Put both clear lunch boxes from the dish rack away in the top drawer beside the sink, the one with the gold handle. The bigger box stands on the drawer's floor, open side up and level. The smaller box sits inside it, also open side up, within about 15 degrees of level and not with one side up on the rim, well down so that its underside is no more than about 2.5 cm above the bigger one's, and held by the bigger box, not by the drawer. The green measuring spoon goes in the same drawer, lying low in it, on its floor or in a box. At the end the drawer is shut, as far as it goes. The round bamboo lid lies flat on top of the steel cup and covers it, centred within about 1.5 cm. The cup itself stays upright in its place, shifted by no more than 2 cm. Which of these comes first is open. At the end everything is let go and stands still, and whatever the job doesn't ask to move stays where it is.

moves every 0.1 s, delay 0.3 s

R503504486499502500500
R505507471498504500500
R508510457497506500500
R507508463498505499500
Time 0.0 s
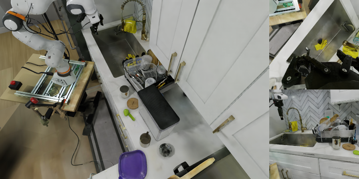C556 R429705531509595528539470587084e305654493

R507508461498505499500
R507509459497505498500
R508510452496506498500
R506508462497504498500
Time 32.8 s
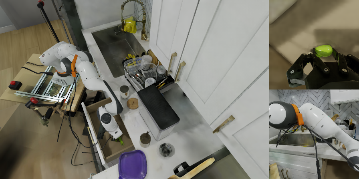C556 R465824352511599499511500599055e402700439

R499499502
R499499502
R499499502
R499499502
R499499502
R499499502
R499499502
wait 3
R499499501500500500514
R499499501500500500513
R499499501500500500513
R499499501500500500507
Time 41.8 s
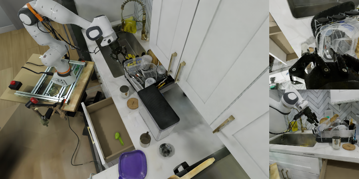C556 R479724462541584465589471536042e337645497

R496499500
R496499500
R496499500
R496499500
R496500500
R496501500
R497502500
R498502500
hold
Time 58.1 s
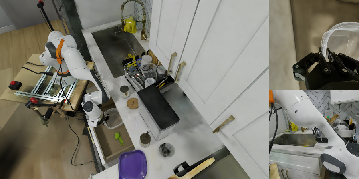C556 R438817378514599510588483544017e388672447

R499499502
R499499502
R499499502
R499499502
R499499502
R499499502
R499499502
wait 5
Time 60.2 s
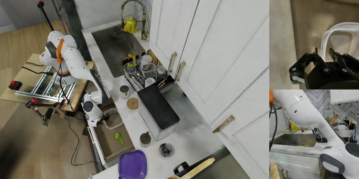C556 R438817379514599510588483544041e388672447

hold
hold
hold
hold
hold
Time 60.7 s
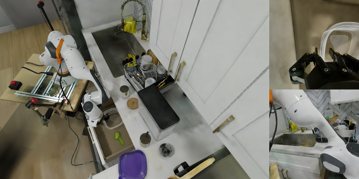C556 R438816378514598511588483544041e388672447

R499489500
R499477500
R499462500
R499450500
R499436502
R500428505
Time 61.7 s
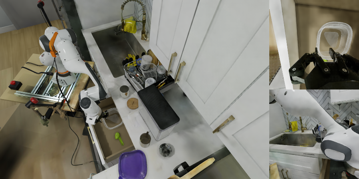C556 R439793376514598511587482546041e379662454

R512431527496503499500
R516435534495504498500
R522441542494505496500
R525446547493505495500
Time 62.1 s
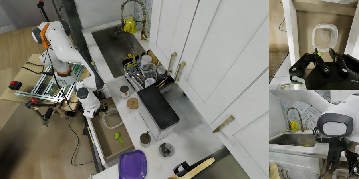C556 R442770379515598508587483545041e370654462

R528452552492505495495
R531456554491506494495
R534460555490506493495
R535462555490506492500
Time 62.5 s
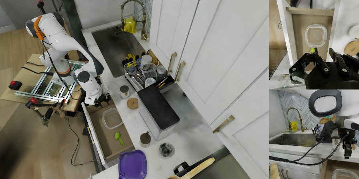C556 R450752389519598502588482544039e361649471

R536463555489506491500
R536463554489506491500
R533468550491506492500
R530473545492505493500
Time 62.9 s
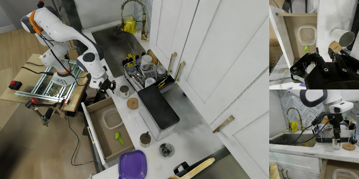C556 R459740402523597493589482542034e353646478

R527478538493505493500
R529482535494504493495
R531485536494504494495
R532488535495503494500
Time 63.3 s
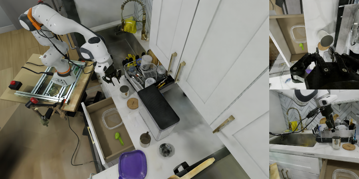C556 R470729418529594481590480540034e347645484

R535490536495503494500
R539490535495503494500
R538492532496503495500
R542496532496503495500
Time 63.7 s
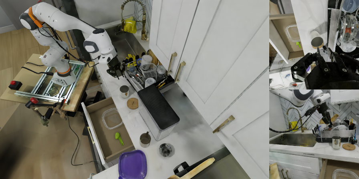C556 R478724427532591475590479538029e347645486

R546500532497502495500
R545503529497502496500
R548506530498502496500
R547508528498502496500
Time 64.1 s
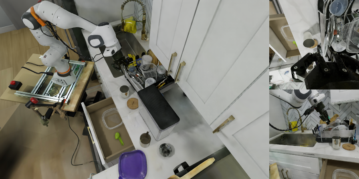C556 R484721435534589469590478537029e349645487

R545508527499501496500
R535508521500501497500
R531507519
R528506517500501497500
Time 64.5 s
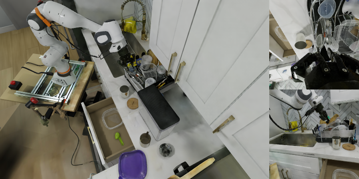C556 R496722444536586465590477536029e356646486

R526505517
R524506517
R522506517
R520506515500500499500
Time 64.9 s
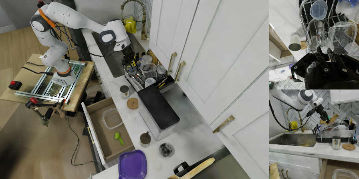C556 R501723447537585464590476536029e361647485

R519506515
R518506515
R517506515
R515506513
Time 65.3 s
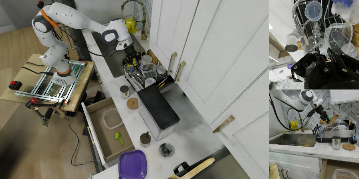C556 R505723449538585463590475536029e363647484

R512505511
R510505510
R509505510
R508505510
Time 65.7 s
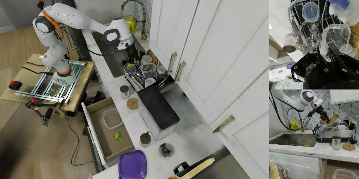C556 R507724450538585463590475536029e365648484

R508505510
R507505508
R505503505
R503501501
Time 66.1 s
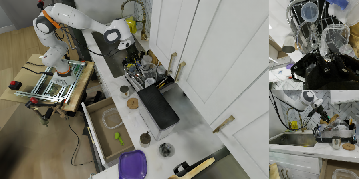C556 R508724452539585463590475536029e366648484

hold
hold
R499499499
R498500499
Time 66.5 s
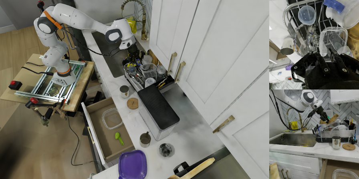C556 R510725453538585464590475536029e367649484

R498500499
R498500499
R498500499
hold
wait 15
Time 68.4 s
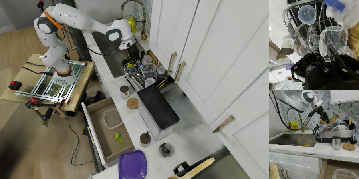C556 R509725453538585464590475536029e367649484

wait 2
R503506498499501499500
R506512496
R509518494
R512521494
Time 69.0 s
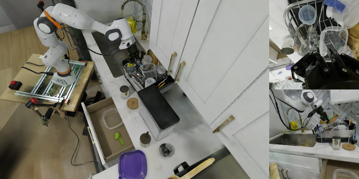C556 R509725453538585463590475536029e367649484

R512518495
R513516496
R513513496
R513512496
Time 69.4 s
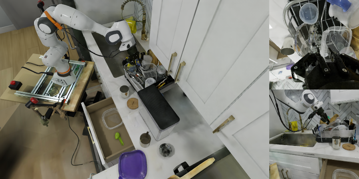C556 R509729451538584462590476536029e369649483

R513512496
R513510496
R513511496
R512512494
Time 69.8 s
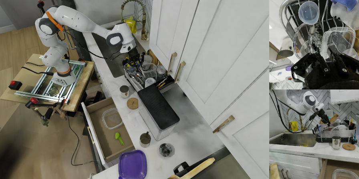C556 R510732450538584462590476536029e370650482

R512513493
R511512493
R510510494
R509509495
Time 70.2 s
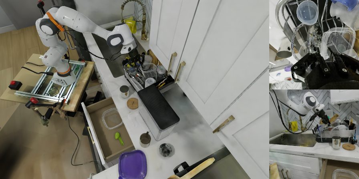C556 R511733450539584462590475537029e371650482

R508508495
R507507495500502501471
R505505496500501501471
R503502497500501501474
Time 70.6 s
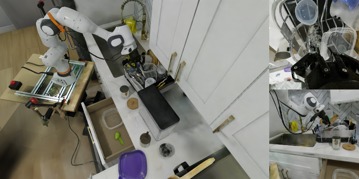C556 R513734449539584462590474536029e373651481

R502497501500500500483
R500496502500500500487
R499496502500500500487
R499496503500500500487
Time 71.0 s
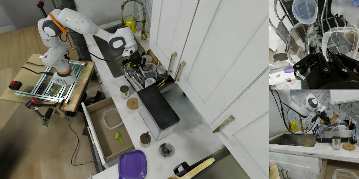C556 R514737448538584462590475535014e375652481

R499497503
R499498503
R498499503
R498499502
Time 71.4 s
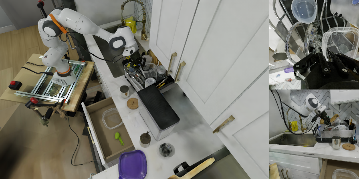C556 R514736448538584462590475535014e375652480

R498499501
R498499500
R498499500
R498499499
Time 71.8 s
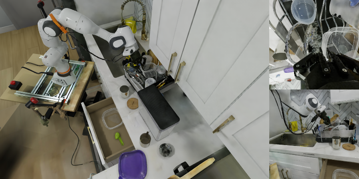C556 R515736448538584462590475535014e375652481

R498499500
R498499500
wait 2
R498501500
R498502500
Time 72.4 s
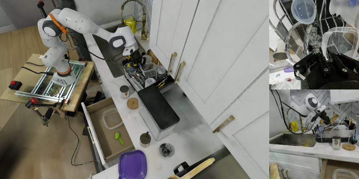C556 R514735448538584462590475535014e375652481

R498502500
hold
hold
hold
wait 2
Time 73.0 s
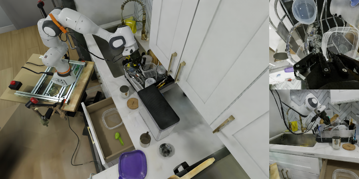C556 R514736448538584462590475535014e374652481

R497486500
R493472500
R489460499
R485453498
R478454493501497503490
R472458488503496505490
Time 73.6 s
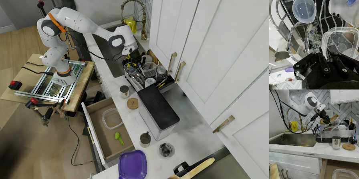C556 R513731448539584462590473533014e372650482

R466470481506495507490
R462481475508494508490
R466491476508494507490
R466496474509493507490
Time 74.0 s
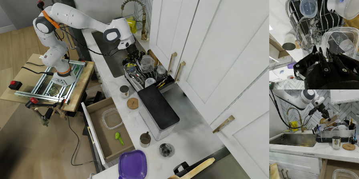C556 R505717446537586465591474533014e364648484

R464499474509492507490
R467499477509493507490
R466498475509493507490
R465498475509493507490
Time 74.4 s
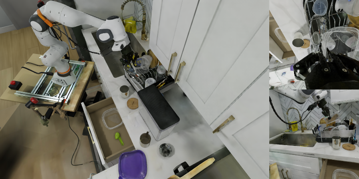C556 R495715438532591476591477535014e358646484

R468498476509493506490
R468498473508493505490
R468499471508493505490
R471500472507494504490
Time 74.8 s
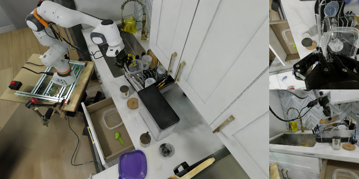C556 R484715431527595486591480536014e354646484

R472501470507494504490
R472503468506494504490
R474503468506495503490
R475504466505495502490
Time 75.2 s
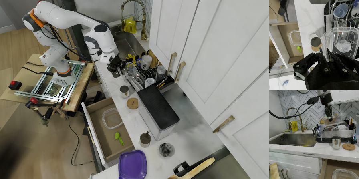C556 R474715423522597494591482538014e352645483

R476506464504495502490
R478507464503496502490
R478510462503496502490
R478513461503496502490
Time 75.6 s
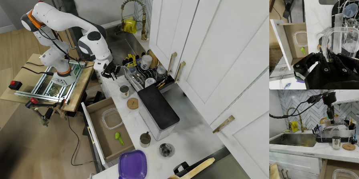C556 R464717413520598500590482540014e351645481

R479514461503496501490
R479517461503496501490
R479520461503497501490
R481520464502497502490
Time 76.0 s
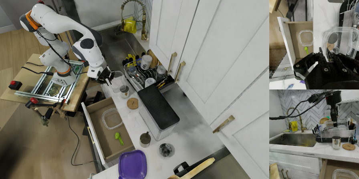C556 R455720403518598502590483540014e351646479

R482525466502497502490
R482529467502496501490
R484529469502497501490
R485534470501497500490
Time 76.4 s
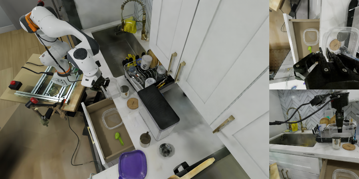C556 R448725394516599505590483540014e353646476

R487537470
R490537473
R491540475
R491543477499497500490
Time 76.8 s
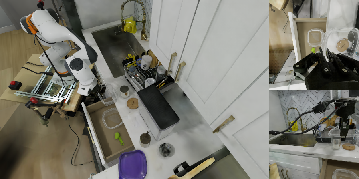C556 R441734387515599508590483541014e355647473

R493540479
R494543481
R495542482
R496540484
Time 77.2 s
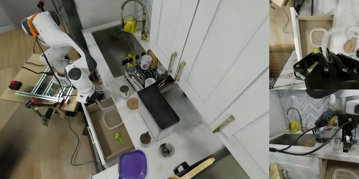C556 R438744384515599509589483541014e357648470

R498529486
R499525486
R499521487
R499520487
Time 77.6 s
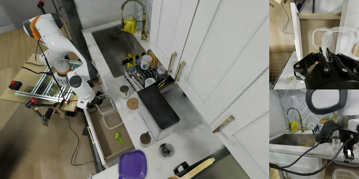C556 R435757381514599509589483542014e361649467

R499519487
R499516487
R500514487
R500513487
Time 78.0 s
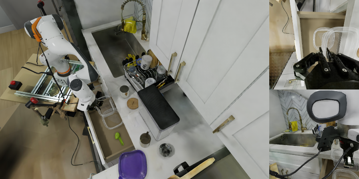C556 R434763381514599509589483542014e362650466

R500513487
R500513487
R500511488
R501508488
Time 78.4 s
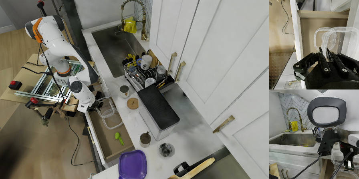C556 R434765380514599509589483542014e363651465

R501506488
R502504488
R501504489
R501504489
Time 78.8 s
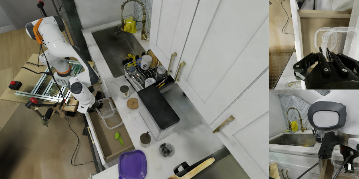C556 R434768380514599509589483542014e364651464

R501503490
R502502493
R504500496
R504499498
